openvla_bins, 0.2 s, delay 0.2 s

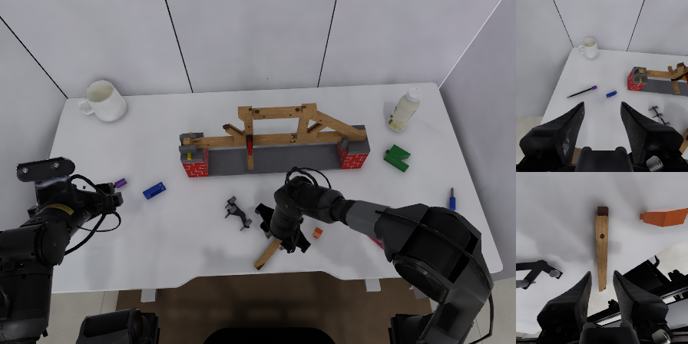R 47 162 792, -11 56 82, 75 59 -30, 35. L -312 37 618, -11 -27 96, 98 -16 7, 59. Camera 834, -2 -44 -90

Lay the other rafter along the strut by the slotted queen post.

128 130 131 128 128 128 86 128 128 128 128 128 128 153
